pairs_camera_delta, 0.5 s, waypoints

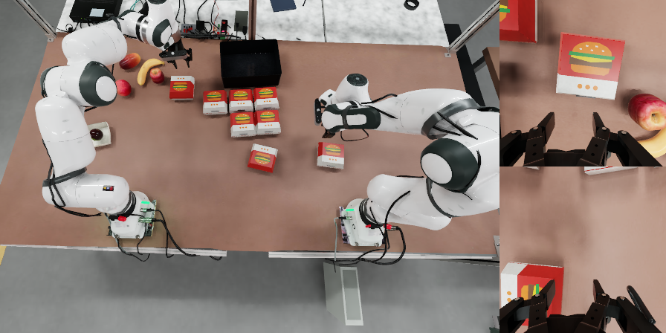R 357 -171 1134, -3 35 94, 4 -94 35, 60. L -348 -521 1225, -1 29 96, -99 13 -5, 59. Camera 1133, 1 -30 -95

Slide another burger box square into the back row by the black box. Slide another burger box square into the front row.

R: position x=+84 y=+25 z=-13 rotation rx=+3.0 ry=+1.8 rz=+2.0 grip=+1 | L: position x=-17 y=-9 z=+26 rotation rx=-0.7 ry=+1.4 rz=+6.5 grip=-1
